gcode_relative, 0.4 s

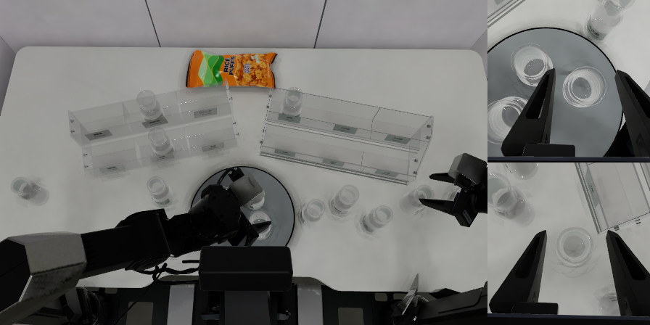R 239 -354 114, 35 61 -71, 87 -49 0, 53. L 181 -18 126, 36 -65 -66, -80 -58 13, 53. Camera 0 -1 865, 36 2 -93, 3 -100 -1

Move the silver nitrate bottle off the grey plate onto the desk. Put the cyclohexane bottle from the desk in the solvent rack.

T1 G91 G1 X-1.1 Y0.1 Z-21.0 A-0.3 B0.1 C-0.4 S52.9
T2 G91 G1 X-3.1 Y-1.0 Z-21.2 A3.5 B-1.1 C0.1 S52.8
